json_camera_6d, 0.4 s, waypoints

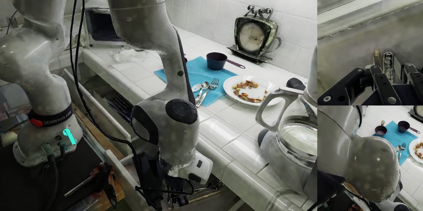R 41 281 694, -2 80 61, -34 -58 74, 29. Camera 691, 1 -80 -60
{"arm": {"position": [0.041, 0.281, 0.694], "rotation": [-0.941, 0.188, -0.282, -0.338, -0.576, 0.745], "gripper": 0.029}}

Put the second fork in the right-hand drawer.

{"arm": {"position": [0.035, 0.157, 0.615], "rotation": [-0.933, 0.210, -0.293, -0.360, -0.562, 0.745], "gripper": 0.029}}
